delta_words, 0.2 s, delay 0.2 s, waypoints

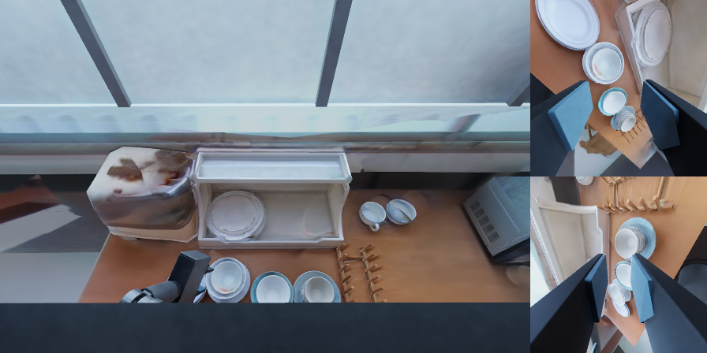R 204 727 95, -7 75 66, 8 66 -75, 22. L -164 712 205, 20 89 41, 38 -46 80, 47. Base. Camera 998, 1 79 62, 100 -1 0

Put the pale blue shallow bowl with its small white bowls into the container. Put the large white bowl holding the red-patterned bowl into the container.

R down 30 tipaway 0 close 2 L down 30 cw 1 open 1 B500500500
